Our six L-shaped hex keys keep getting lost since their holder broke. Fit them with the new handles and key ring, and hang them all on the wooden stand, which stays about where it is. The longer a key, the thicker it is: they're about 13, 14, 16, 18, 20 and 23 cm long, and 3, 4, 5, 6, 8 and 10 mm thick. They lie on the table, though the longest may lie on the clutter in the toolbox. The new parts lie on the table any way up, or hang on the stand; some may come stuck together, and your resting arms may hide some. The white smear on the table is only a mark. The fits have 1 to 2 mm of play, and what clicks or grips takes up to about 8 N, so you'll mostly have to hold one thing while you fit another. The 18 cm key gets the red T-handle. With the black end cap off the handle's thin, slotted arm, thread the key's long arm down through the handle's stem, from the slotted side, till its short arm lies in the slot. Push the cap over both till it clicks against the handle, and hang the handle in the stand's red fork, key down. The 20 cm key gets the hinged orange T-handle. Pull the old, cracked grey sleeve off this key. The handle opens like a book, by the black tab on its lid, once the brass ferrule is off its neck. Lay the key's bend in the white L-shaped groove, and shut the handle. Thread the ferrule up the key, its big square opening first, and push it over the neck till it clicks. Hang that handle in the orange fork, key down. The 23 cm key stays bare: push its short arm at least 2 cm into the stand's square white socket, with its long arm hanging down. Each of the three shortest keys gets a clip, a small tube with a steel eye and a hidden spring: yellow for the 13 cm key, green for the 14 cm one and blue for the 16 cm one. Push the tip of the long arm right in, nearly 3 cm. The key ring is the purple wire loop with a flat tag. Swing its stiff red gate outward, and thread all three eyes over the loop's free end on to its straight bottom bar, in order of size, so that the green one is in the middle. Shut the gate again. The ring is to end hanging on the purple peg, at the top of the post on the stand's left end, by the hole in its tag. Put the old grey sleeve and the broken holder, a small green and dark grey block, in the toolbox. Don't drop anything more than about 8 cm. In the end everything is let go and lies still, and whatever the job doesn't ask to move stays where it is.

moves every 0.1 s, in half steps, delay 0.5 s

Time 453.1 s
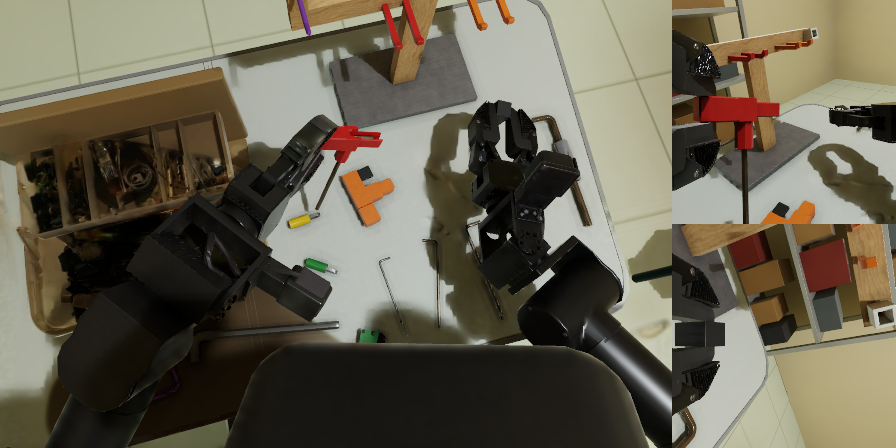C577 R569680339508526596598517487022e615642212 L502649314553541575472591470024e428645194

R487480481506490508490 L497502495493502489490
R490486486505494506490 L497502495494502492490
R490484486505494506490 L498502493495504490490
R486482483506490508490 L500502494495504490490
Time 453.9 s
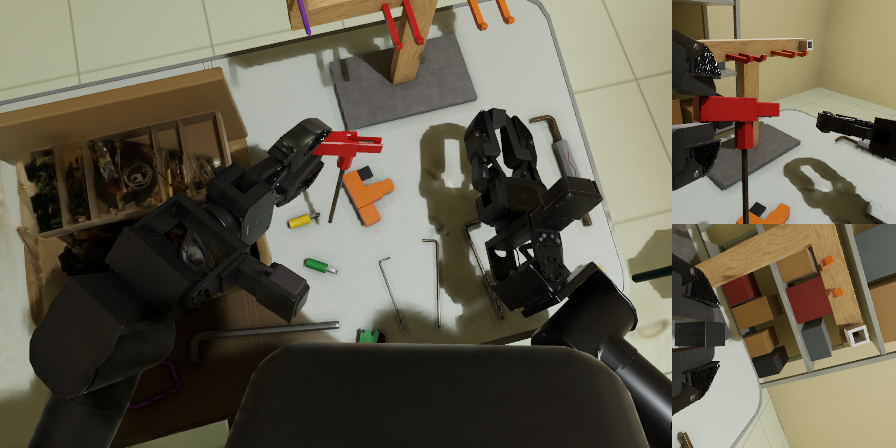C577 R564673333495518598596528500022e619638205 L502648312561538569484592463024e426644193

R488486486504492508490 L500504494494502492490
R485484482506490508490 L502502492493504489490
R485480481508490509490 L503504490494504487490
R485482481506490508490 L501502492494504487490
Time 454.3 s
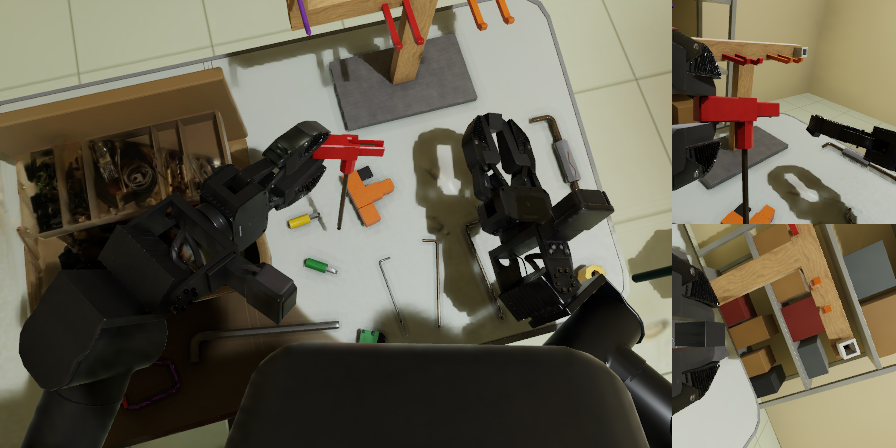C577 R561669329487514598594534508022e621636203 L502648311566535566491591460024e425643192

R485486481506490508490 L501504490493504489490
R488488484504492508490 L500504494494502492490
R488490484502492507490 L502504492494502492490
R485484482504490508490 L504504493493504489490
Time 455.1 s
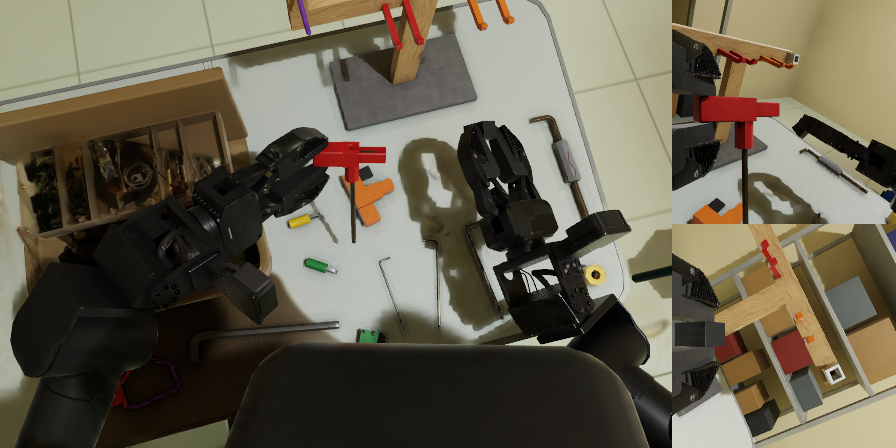C577 R556663323474504596588543522022e623633200 L503649308573531561503588453024e425643191

R490488486505492506490 L504502493495502490490
R485486482504490508490 L507504492494504487490
R483482480506490508490 L507504490494504487490
R484482478506490508490 L507506490494504487490
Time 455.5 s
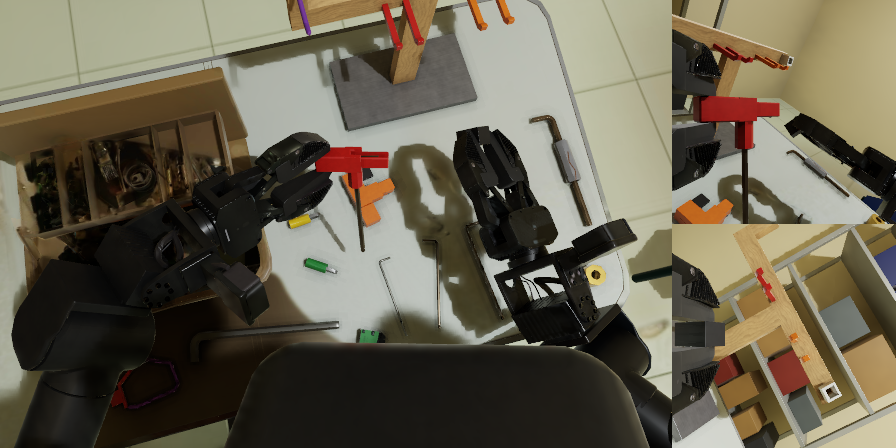C577 R553659319467497594583547531022e623632199 L503649307577527558509585448024e425643191

R486482479505490510490 L508504488494504487490
R490490484504492508490 L507504492495502490490
R490488486505492506490 L507504492495504490490
R486486483505492506490 L510504488494504487490
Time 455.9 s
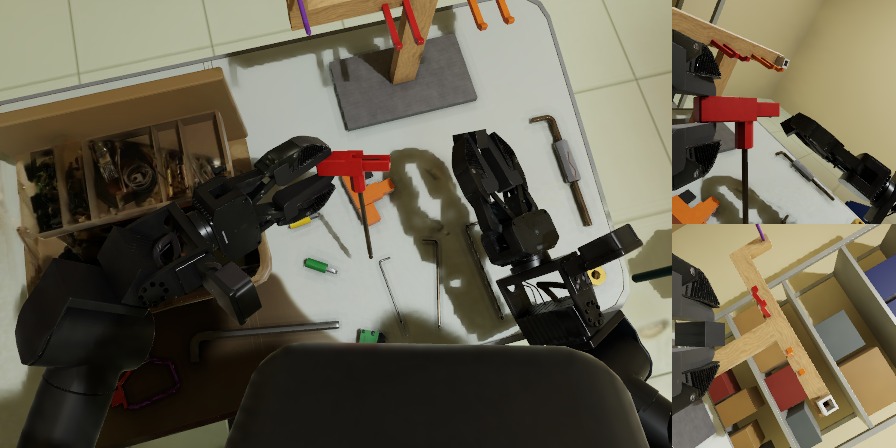C577 R550655317462492592579550537022e624631198 L504650305580523555514582445024e425643190

R483482480506490508490 L509504490494504487490
R483480480505490510490 L510504488492504487490
R485482481506490508490 L507506490492504487490
R488486486505492506490 L507504490495504490490
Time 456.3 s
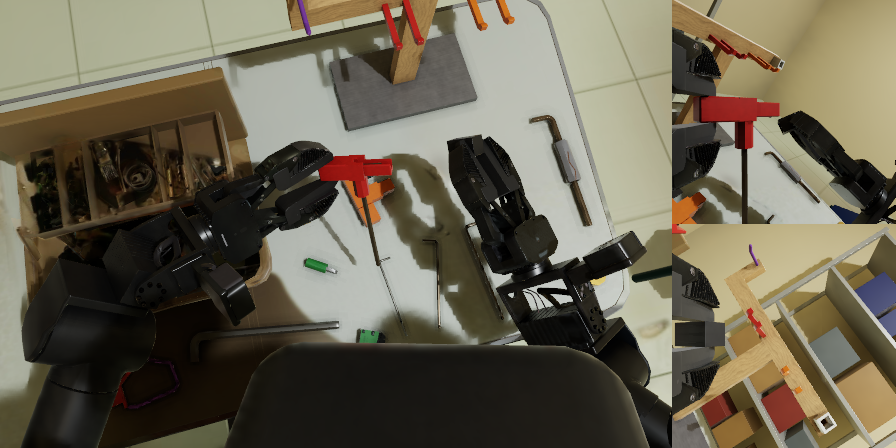C577 R548652313457486589573553544022e625630198 L505651304582519553519579442024e426643190

R490488486504492508490 L507504490495504490490
R486482483506492508490 L507502490494504487490
R485482481506490508490 L508504488494504487490
R483480480508490509490 L510506488494504487490
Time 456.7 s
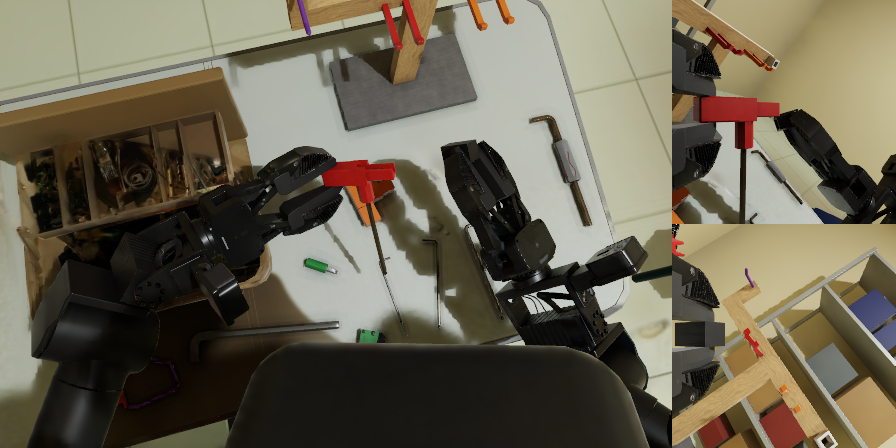C577 R545648310452480585567555551022e625630198 L506651302585515551524574438024e427644190

R485480482508490509490e493504496 L510506488494504487490
R489486488504492508490 L507504492495504490490
R491490489503494505490 L504500495497502495490
R488486486505494506490 L503498497
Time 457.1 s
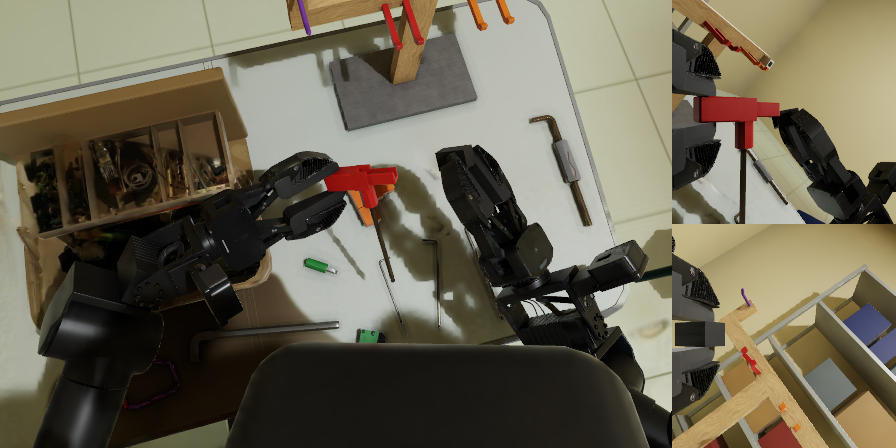C577 R542645307448474582560556556022e625630199 L507652301587510548529570434024e428644190

R488484486505492506490 L503498497
R489486488505494506490
R491486489505494506490
R491488489505494506490
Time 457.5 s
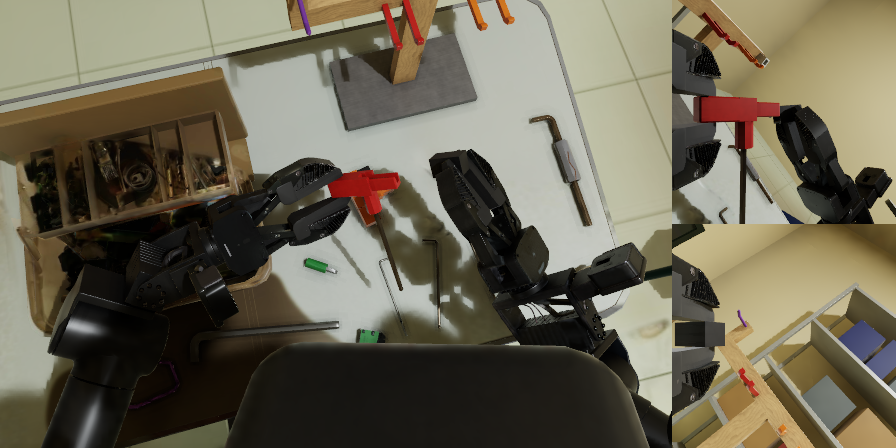C577 R540642304445468577554557562022e625630199 L508653299588506546532565431024e429645190

R492490491503496505490
R492492493503496505490
R494492492503496503490
R494492494503496503490
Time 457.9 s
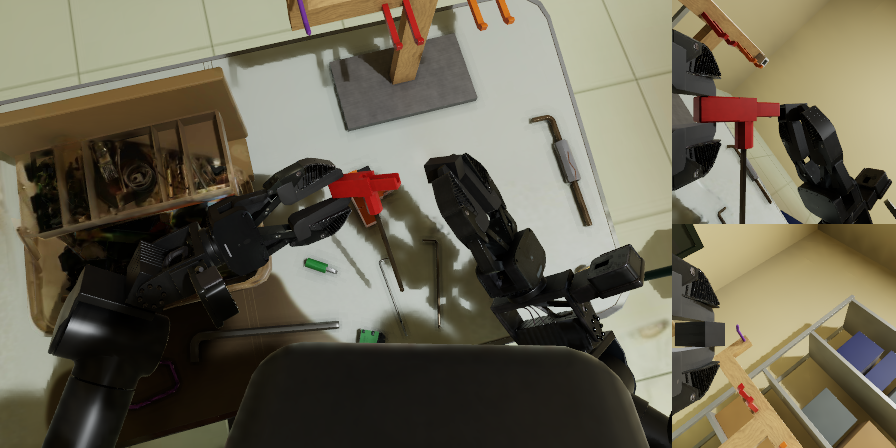C577 R538639301443464573549557566022e625630199 L509653299588505546532565431024e429645190

R495496494
R495498496
R492500498
R489500496501498503490
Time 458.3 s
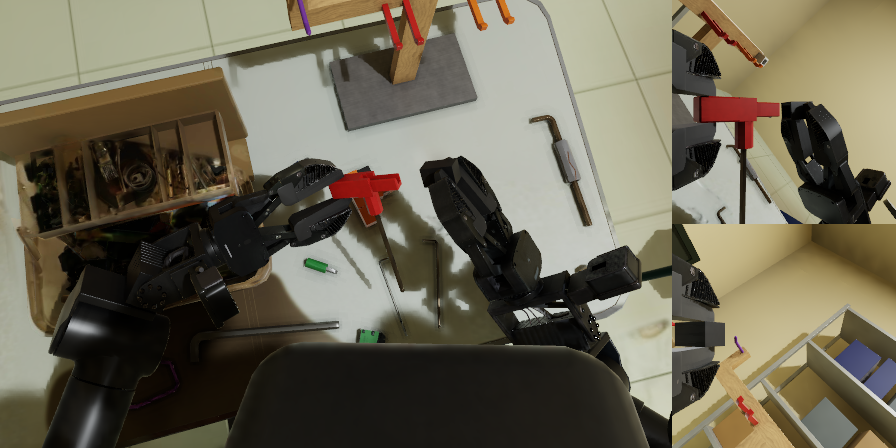C577 R536637299442460571545557569022e624631199 L509653299589505546532565431024e429645190

R489502496
R489502496
R489500496502498501490
R490502499
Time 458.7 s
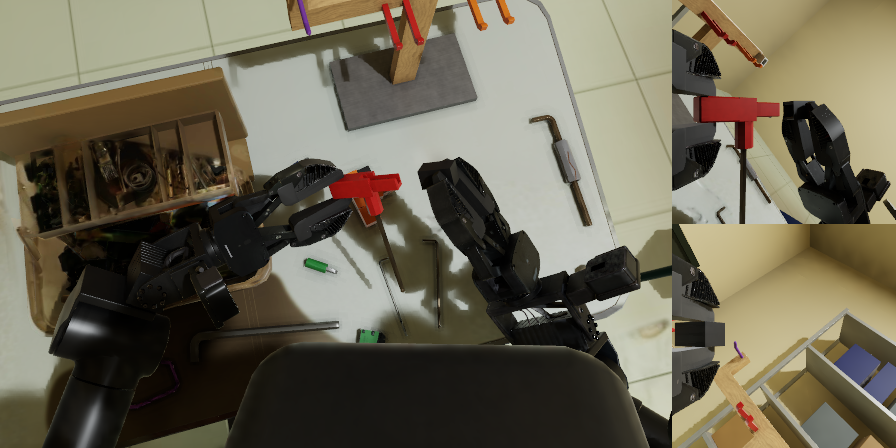C577 R535637298441459570543557570022e624631200 L509653299589505546532565431024e429645190

R488502498501496503490
R489502496
R494500498
hold
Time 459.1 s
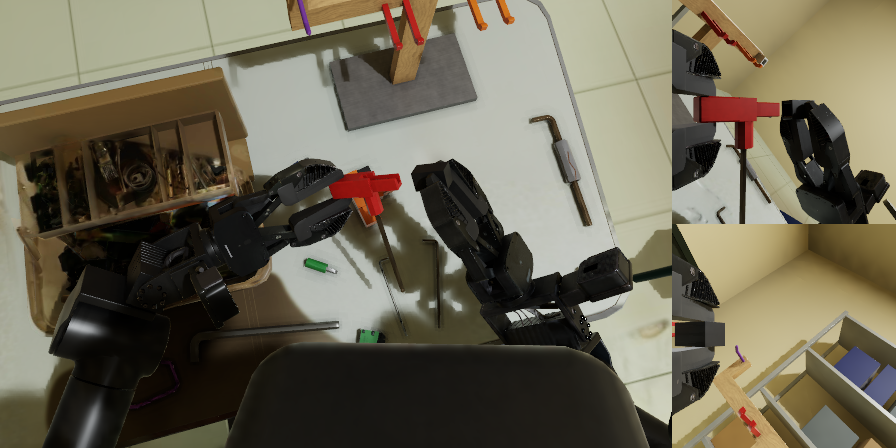C577 R533637298441458569542557571022e623633200 L509653299589505546532565431024e429645190

hold
hold
R495500496502498501490
R491502495504498501490
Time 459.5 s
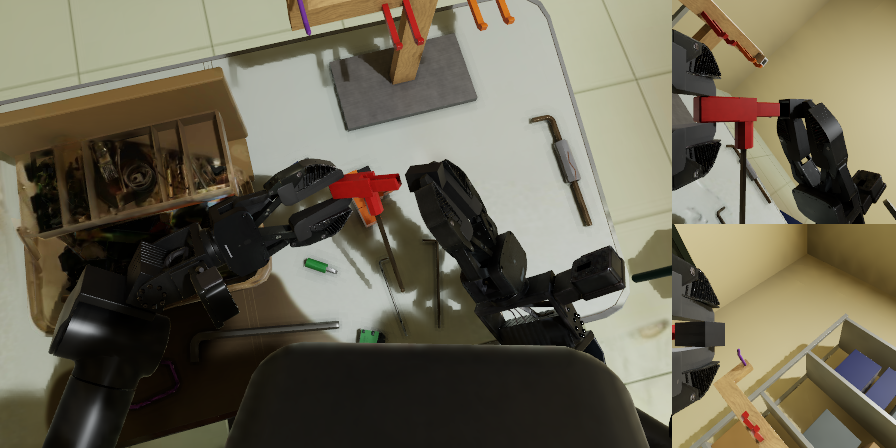C577 R532637298441457568540557572022e621634200 L509653299589505546532565431024e429645190

R490504497504498501490
R496502499
hold
R497502501
R493504502
R491506501
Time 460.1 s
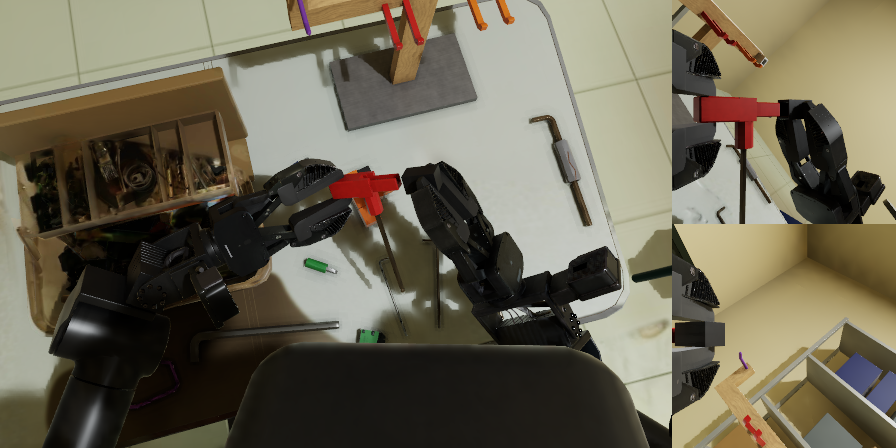C577 R531637297440455566539556573022e621635200 L509653299589505546532565431024e429645190

R492506499
R492506499
R489506501
R489506501
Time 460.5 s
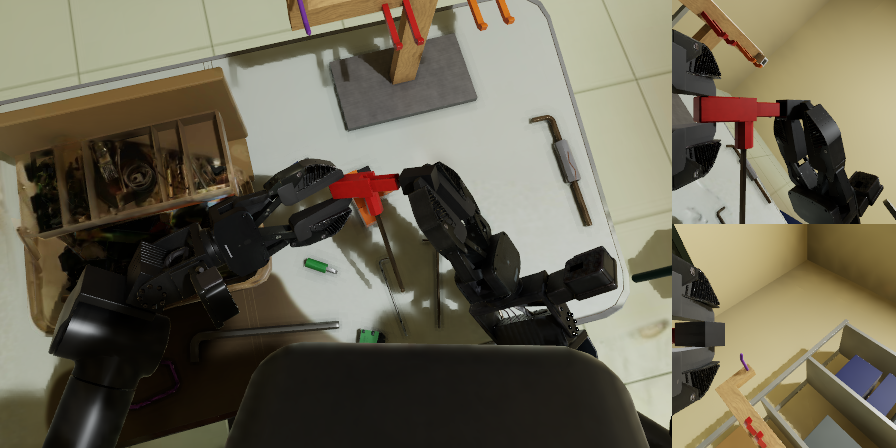C577 R530638297440455566539556573022e620635200 L509653299589505546532565431024e429645190

R487508500
R486508498
R487508496
R490504499
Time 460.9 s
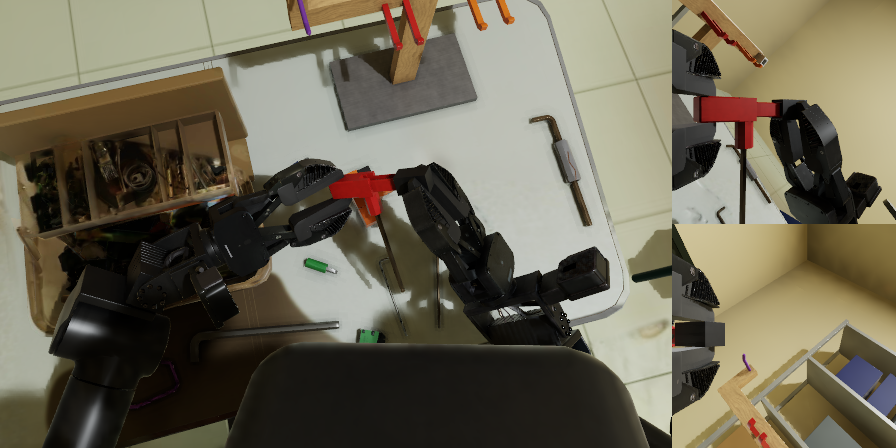C577 R528639297440455566539556574022e618637200 L509653299589505546532565431024e429645190

R488506498
R488506498
R490506499
R490506499
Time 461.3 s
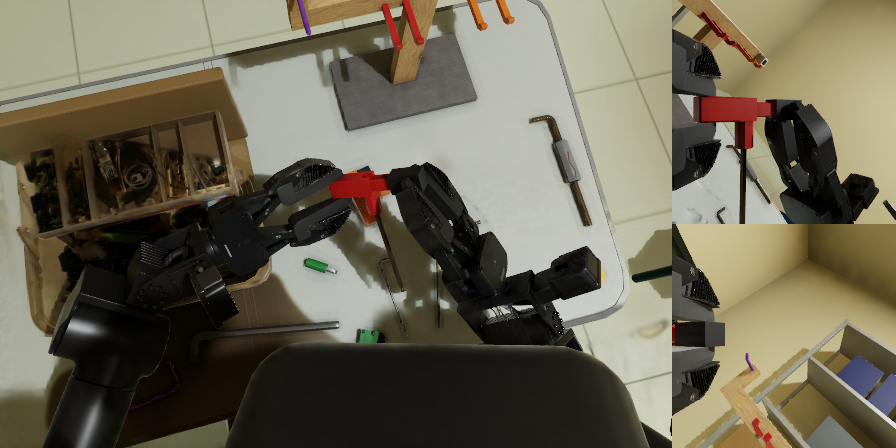C577 R527640298440455566539556573022e616638201 L509653299588505546532565431024e429645190

R487506500
R487506500
R490504499
R490504499
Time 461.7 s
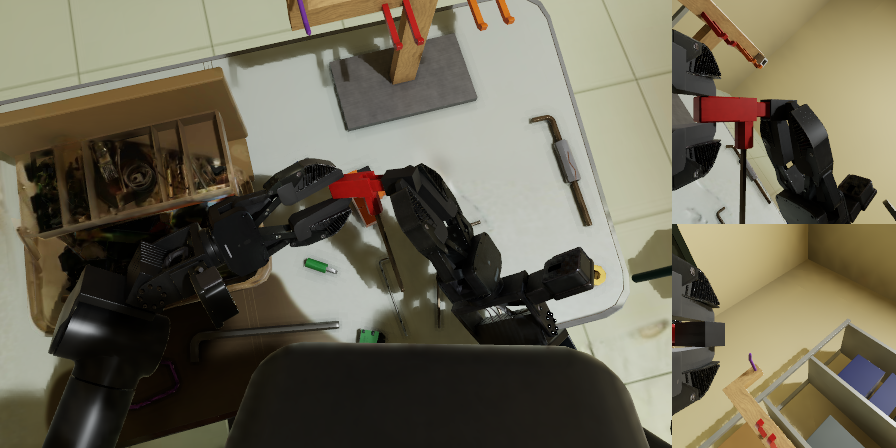C577 R525641298440455566539556573022e615639200 L509653299589505546532565431024e429645190

R488506498
R487506500
R490504499
R490504499
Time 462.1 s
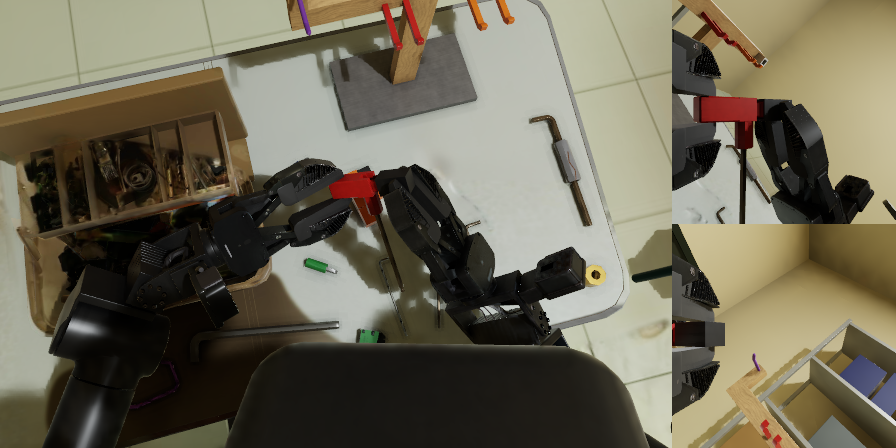C577 R523642298440455566539556573022e613640201 L509653299589505546532565431024e429645190

R488504498
R485506500
R484506497e483506495
R487506496e487504494 L503498497
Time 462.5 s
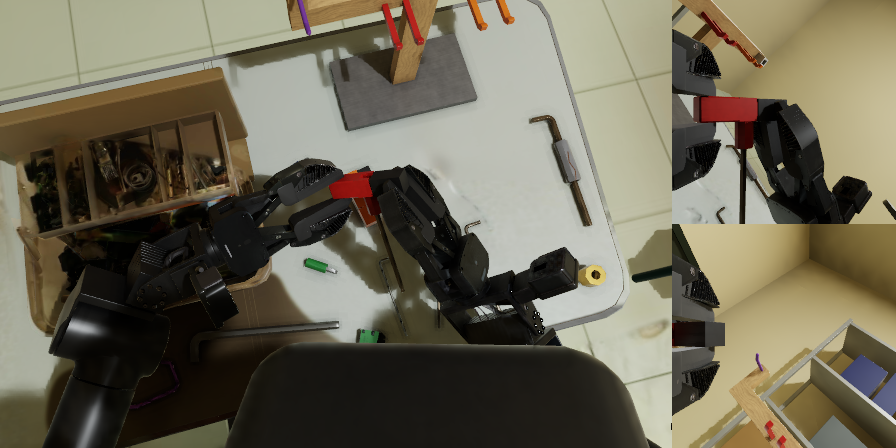C577 R522643298440455566539556573022e612641201 L509653299589505546532565431024e429645190

R500500500500500500490 L506498495
L506496494
L506496495
L506496495
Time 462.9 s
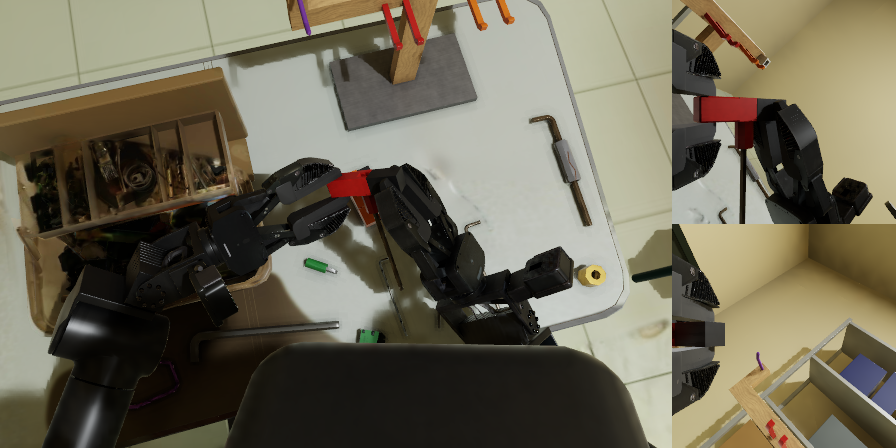C577 R521643299441454567539556573022e610642201 L508653299588505547533565431024e429645190

L504498495
R494504500 L504498495
R489506501 L506498495
R489506501 L506496495
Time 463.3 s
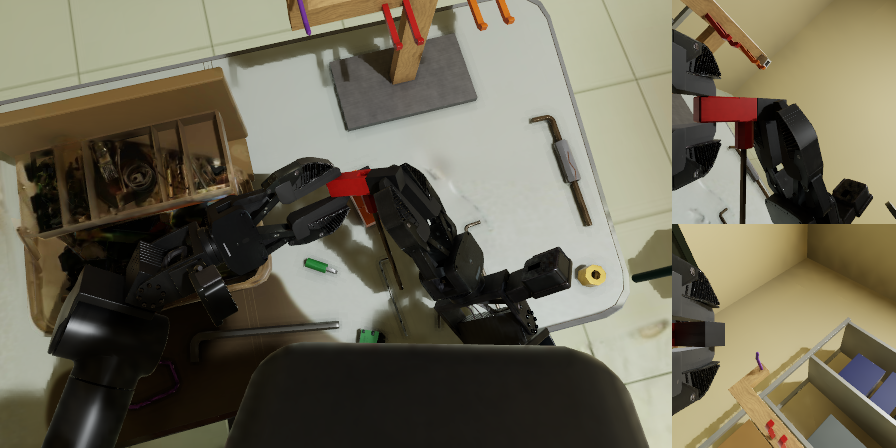C577 R521643299441454567539556573022e609642200 L508653300588506547533565431024e429645190

R487506500 L506494494
R484508497 L507494492
R484508497 L509494492
R485508495 L509494490
R487508494 L511494491
R487508494 L512494489
R487508494 L512492489
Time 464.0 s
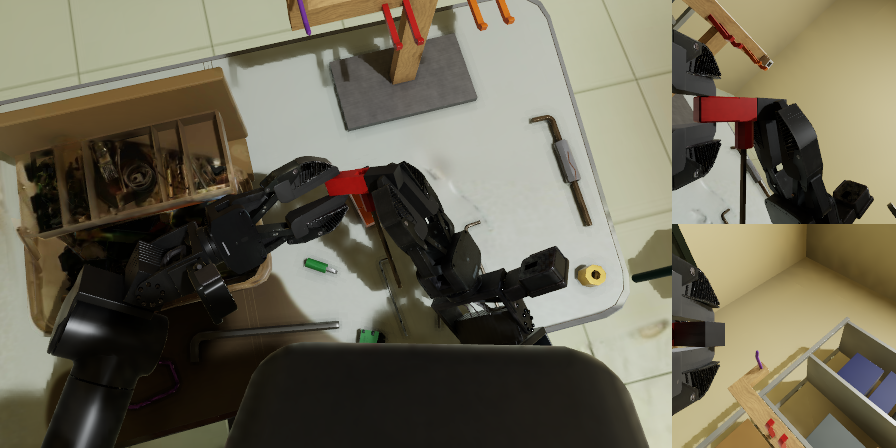C577 R520643300442454567540556573022e608643200 L507653300588506548533565431024e429645190

R487506494 L512492489
R487506494 L512492489
R487506494 L512492489
R487506494 L512492489
R492504493 L512492489
R496502492 L512492489
R496502492 L512492489
R494504494 L509494490
R493504496 L509496492
R493506496 L509496492
R492506498 L509496492
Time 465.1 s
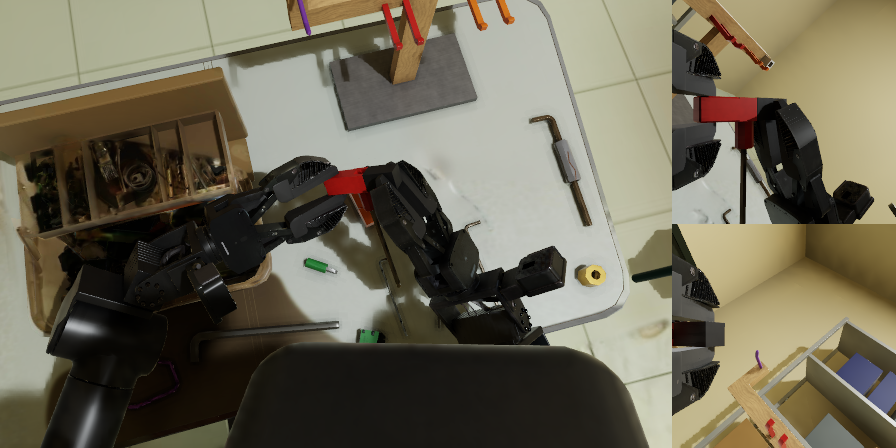C577 R520643300442453567540556573022e607643200 L507654300588506548533565431024e429645190

R492506498 L509496492
R492506498 L509496492
R492506498 L509496492
R492506498 L509496492
R492506498498498499516 L509496492
R492506498498498499516 L509496492
R493504496498498499514 L508496494
R498500499500500500507 L497498501
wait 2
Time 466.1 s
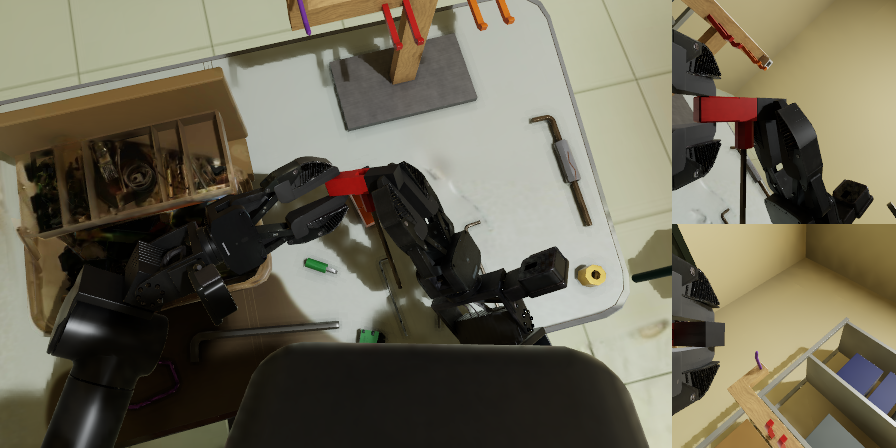C577 R520643299442454567540556573022e608643200 L508653300588506547533565431024e429645190

hold
hold
R507506492 L503494509505496504490
R514512483 L507490517510492507490
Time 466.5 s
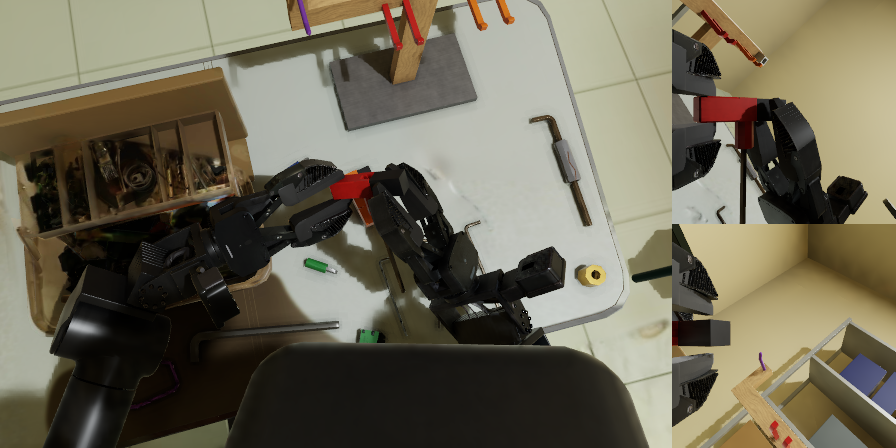C577 R519644299441454567539556573036e608643200 L509653299589505546532565431024e429645190

R519516479 L510488520512492510490
R519516479 L510490520512492510490
R513510485 L508492515508492507490
R517510493500498494500 L507490517508492507490
R526512498500498487500 L510490520512490510490
R531512501499498485500 L511488525513490511490
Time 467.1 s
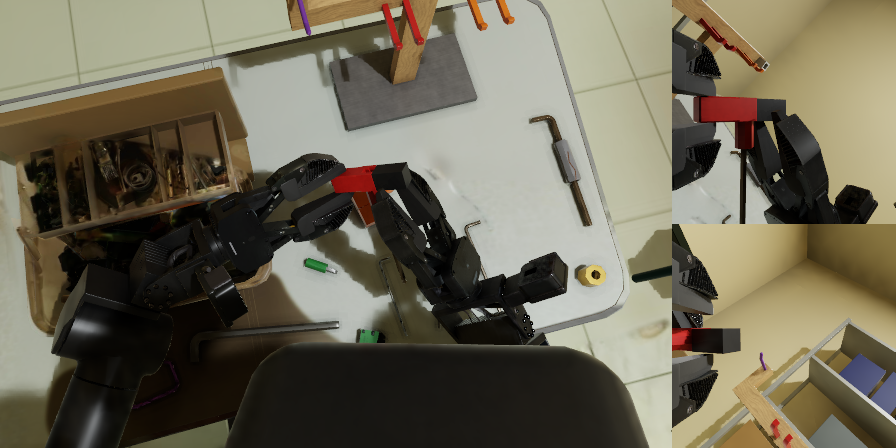C577 R521645297441454567539556573037e608642199 L510652301587506549532569435024e430645190

R525508502497498489500 L511488518512492508490
R523506505498498487500 L513488519512492510490
R524506510499498483500 L514488521513490511490
R527506513500498481500 L516486524515488511490
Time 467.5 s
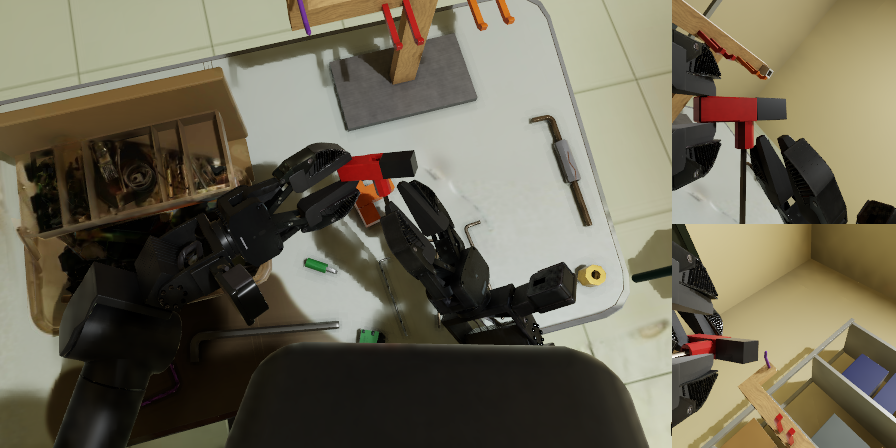C577 R524648295439456566540555573037e611640198 L511650305583508555531575442024e432647190

R522504509499498485500 L513490519512492510490
R522504509499498485500 L513488519512492508490
R524504510497496482500 L512486523513490511490
R527504513498496480500 L516484522513490511490
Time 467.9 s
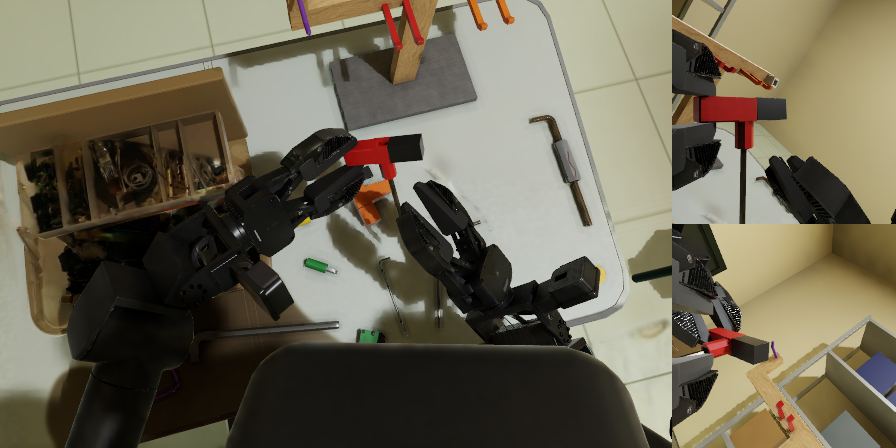C577 R529650295434464566544552573037e619636199 L513648309579509561528583451024e435648191

R522502509499498485500e528472505 L513486519512492508490
R520504509499498485500e524472503 L513488519512492508490
R524506510499498483500 L514488523513490511490
R527504513499496483500 L516484524513488511490
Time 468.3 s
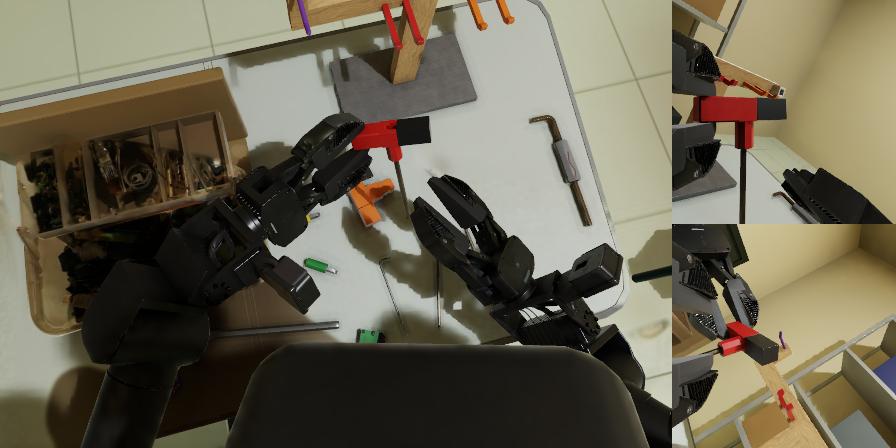C577 R534652297429473565549548573037e626630202 L515646314574509567525589461024e438650192

R520502509499496485500 L513486519512490508490
R520502510499498485500 L514486517512492508490
R522504511499498483500 L512488521513492511490
R524506512497496482500 L514486523513490511490
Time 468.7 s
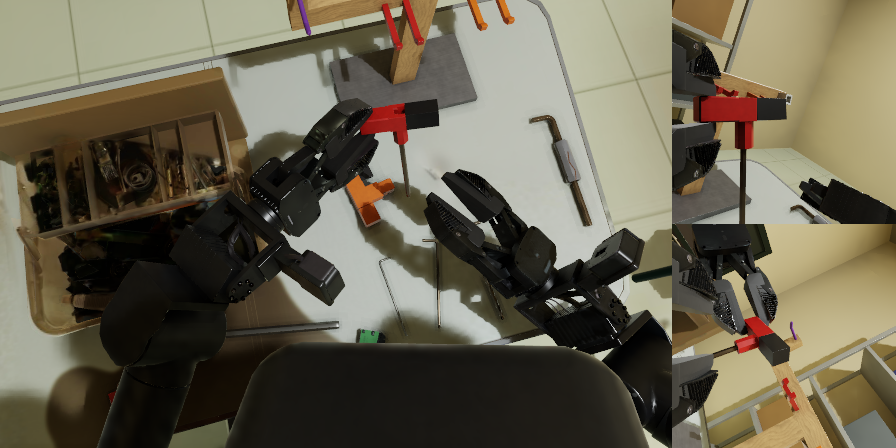C577 R538654300425483564553543573037e633623204 L517644318568508573520593471024e442651193

R522504509499496485500 L512488521512490510490e500502519
R511500504501498492500 L512488516510492507490e494500519
L512490514510494509490
L510492514508494507490
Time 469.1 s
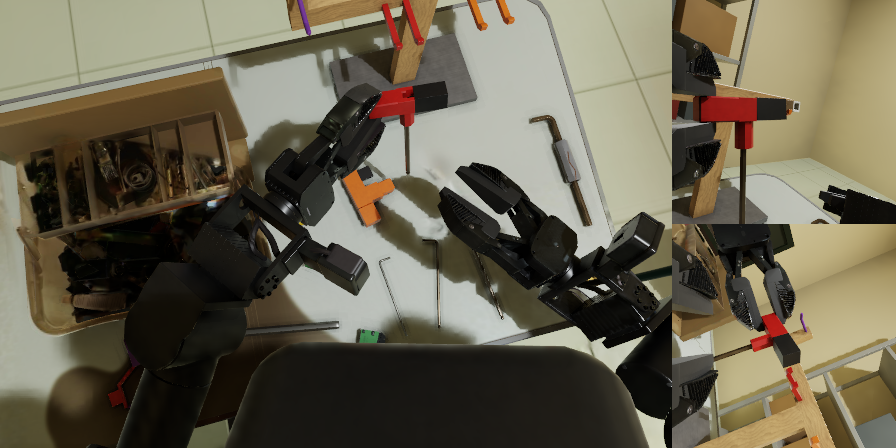C577 R543655302423493563557537574037e639616208 L519642322562506578515597481024e446652195

L508492513509494505490
L506492513508494507490
L507494511506496506490e492498518
L508494509505496504490e486496519
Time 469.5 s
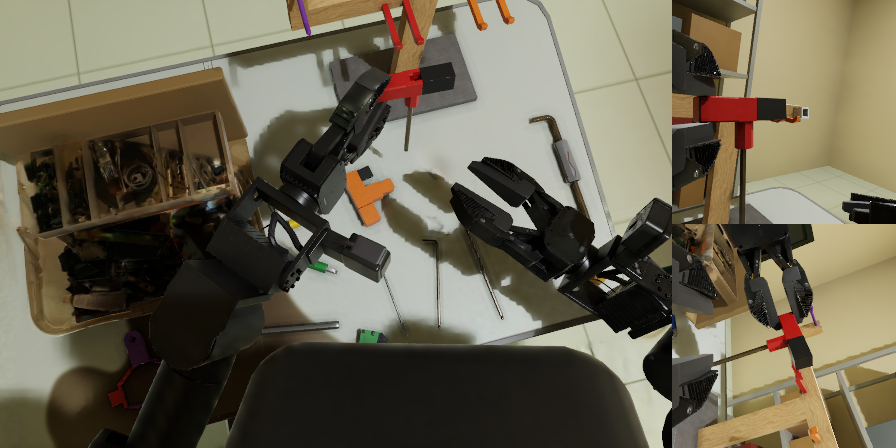C577 R546656303421500562558533574037e643610212 L521639327557503582509599489024e447653198

L504496508
L504498508
L499498510501498503490
L501498511
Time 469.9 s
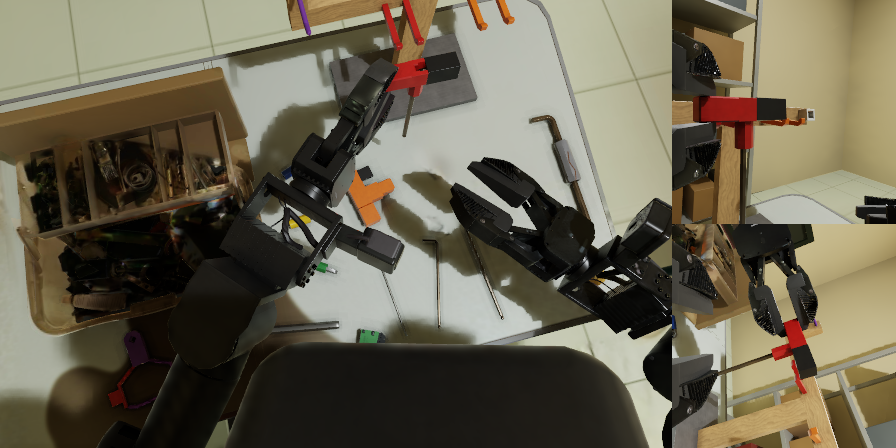C577 R546656303421500562558533574037e643610212 L522638329553501585505600495024e449653200

L501496511504498501490e489496515
L501498511e486496517
L501500509503500503490
L501498509
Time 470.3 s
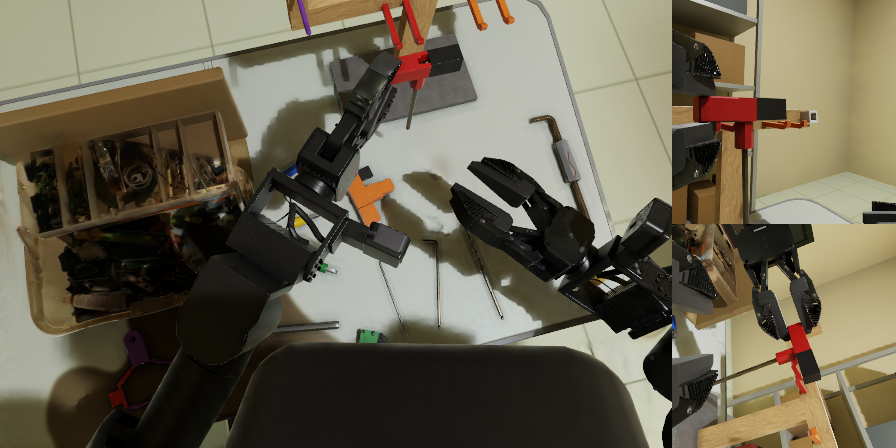C577 R546656303421500562558533574037e643610212 L523637331552501585503600497024e447653203

L499498510501498503490
L501498509
L501496509502498501490
L501498504e491496510
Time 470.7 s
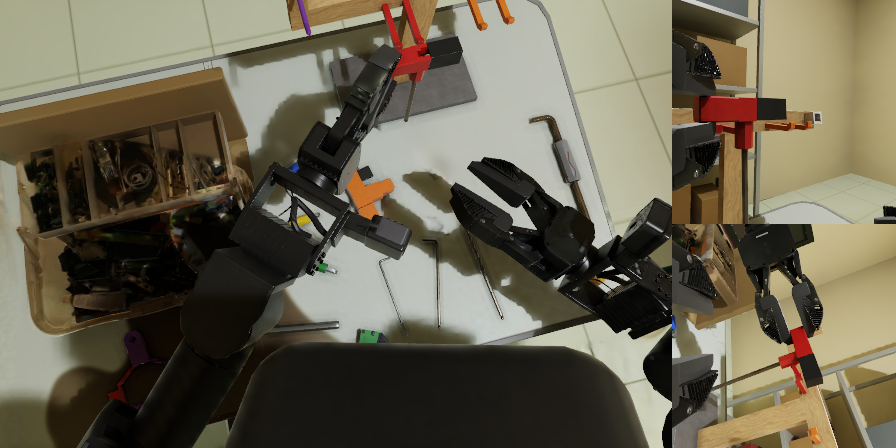C577 R546656303421500562558533574037e643610212 L523637333551500586503600499024e446652205

Le489496507
hold
hold
hold
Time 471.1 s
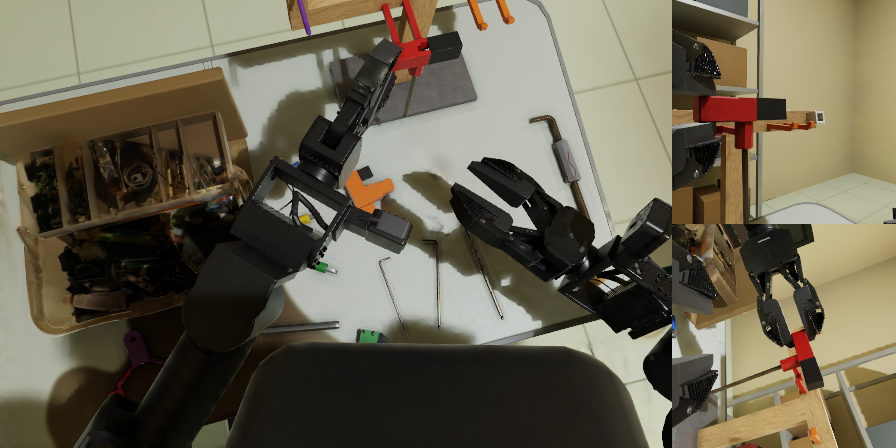C577 R546656303421500562558533574037e643610212 L523637335551500586501600499024e446652207

hold
hold
hold
hold
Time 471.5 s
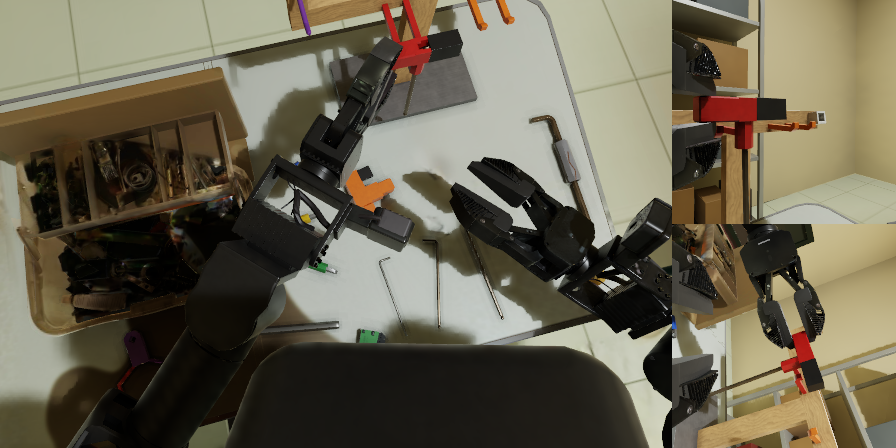C577 R546656303421500562558533574037e643610212 L523637335550499586501600500024e445652208

L497500503501498503490
L494502506
L494502505
L494504506
L495502509
L495502509502500501490
L498500506e488496511
Le489496509
hold
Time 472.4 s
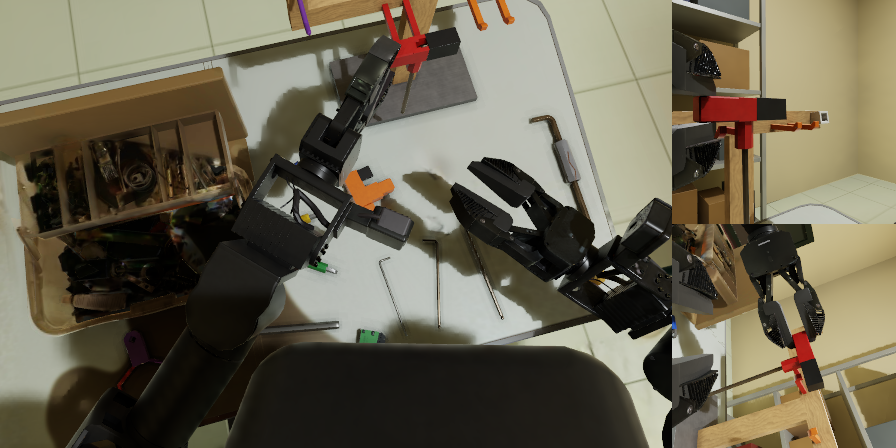C577 R546656303421500562558533574037e643610212 L522637336550499587500600501024e445652208

hold
hold
hold
hold
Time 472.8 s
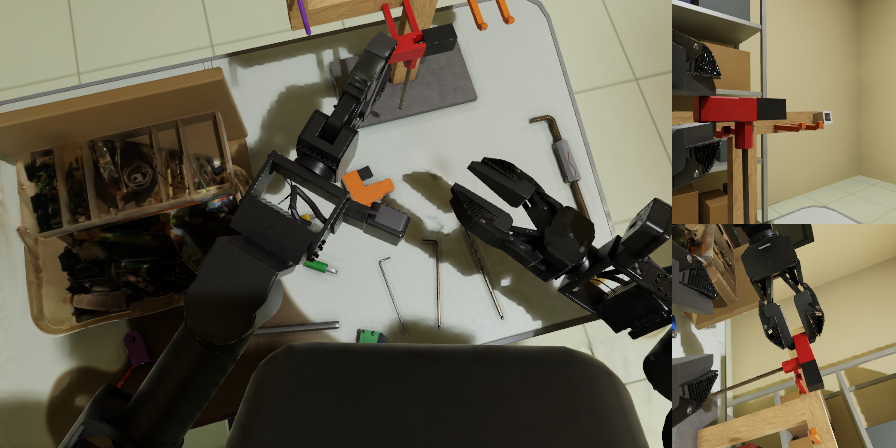C577 R546656303421500562558533574037e643610212 L521637337549498587500600502024e444651210

hold
L499500504
L498500508497498501490
L497498510
L497494510
L496496511
L497498510
L500498506e491496510
Le491496508
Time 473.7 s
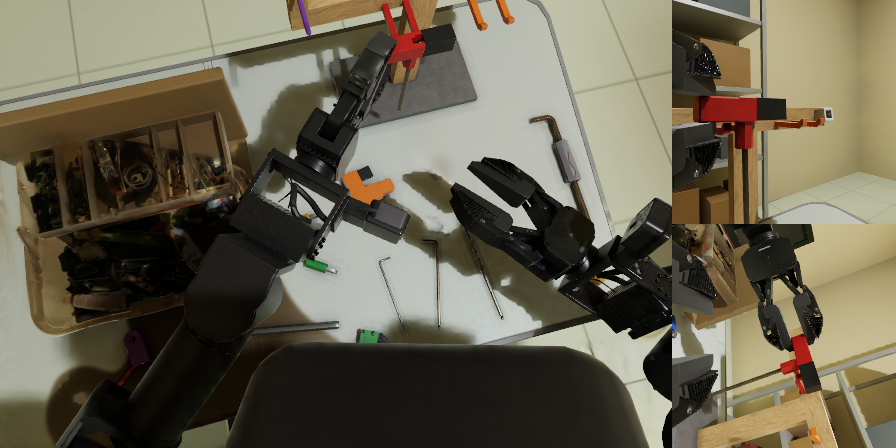C577 R546656303421500562558533574037e643610212 L521637338549500587499600500024e444651210

hold
hold
hold
hold
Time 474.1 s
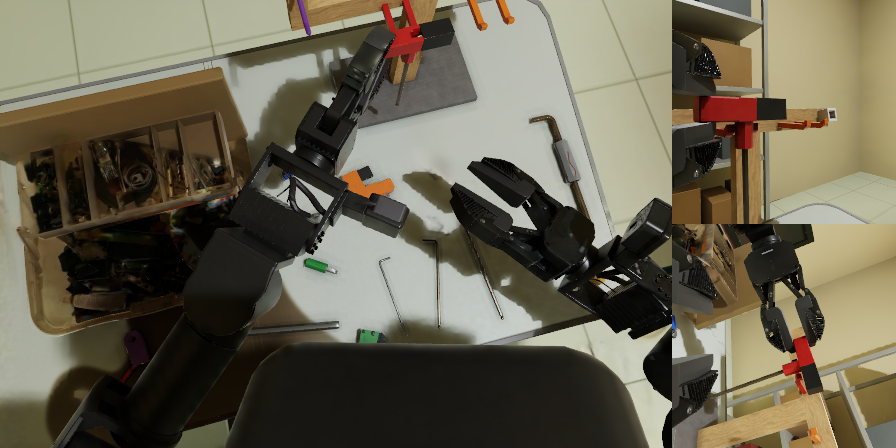C577 R546656303421500562558533574037e643610212 L521637340549500587500600500024e444651212

L498500506
L496500511
L496500513
L496498511
L496496511
L496496511
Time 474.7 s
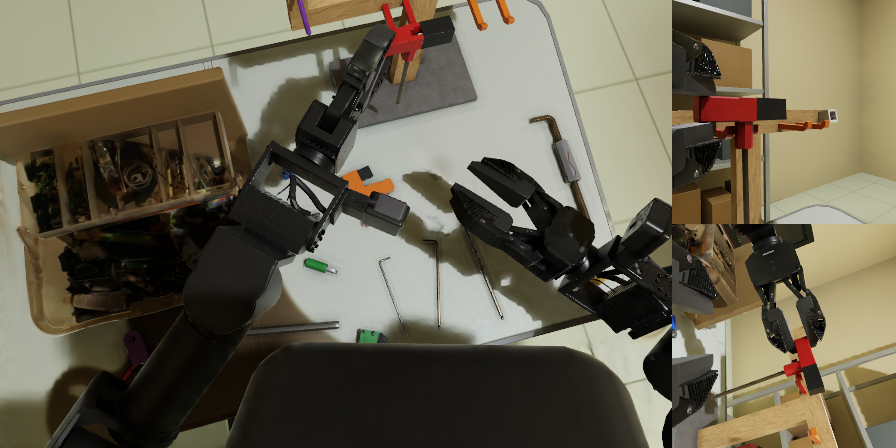C577 R546656303421500562558533574037e643610212 L521637340549500587499600500024e443650213

L496496511e491494516
L498496508e489494513
L498500506
L498504508
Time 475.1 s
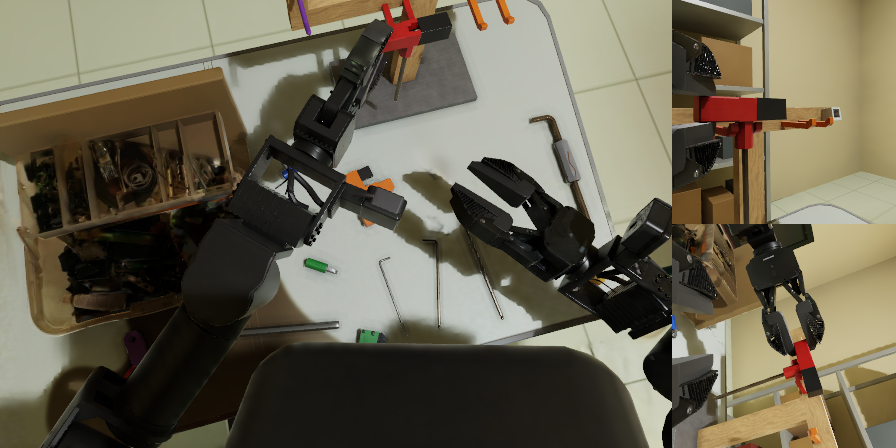C577 R546656303421500562558533574037e643610212 L520638342549500587499600500024e443650214

L497506510
L497506510
L497506510
L498502506
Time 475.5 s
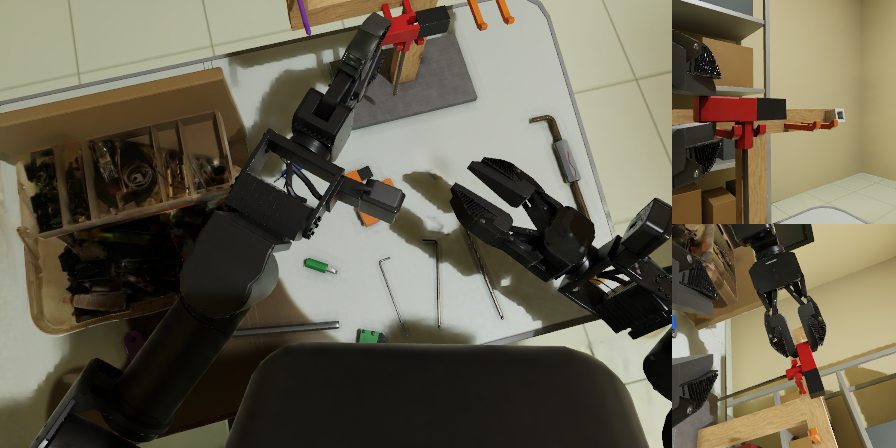C577 R546656303421500562558533574037e643610212 L520637344549500587500600501024e442649216

L499502504
L499502502
L499504502
L499506502e492496506
